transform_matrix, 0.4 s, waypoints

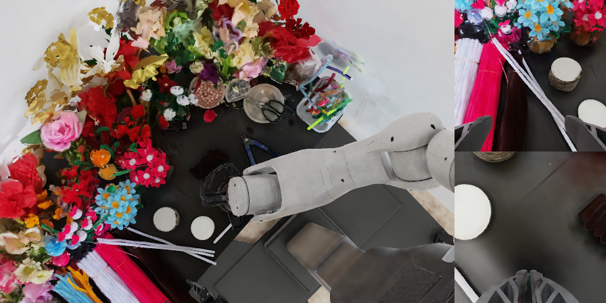R 289 60 48, 16 23 -96, 74 -67 -4, 5. L 223 283 164, 69 -7 -72, -9 -100 0, 61. Camera 305 36 1269, 5 -5 -100, -75 -67 0
right matrix: 0.654 0.738 0.163 0.289 0.703 -0.673 0.230 0.060 0.280 -0.035 -0.959 0.048; gripper: 0.005
left matrix: 0.713 -0.094 0.695 0.223 -0.068 -0.996 -0.066 0.283 0.698 0.000 -0.716 0.164; gripper: 0.061

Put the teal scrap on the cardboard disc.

right matrix: 0.486 0.861 0.148 0.289 0.818 -0.508 0.271 0.104 0.308 -0.011 -0.951 0.047; gripper: 0.000
left matrix: 0.714 -0.094 0.694 0.223 -0.067 -0.996 -0.066 0.283 0.697 0.001 -0.717 0.163; gripper: 0.062
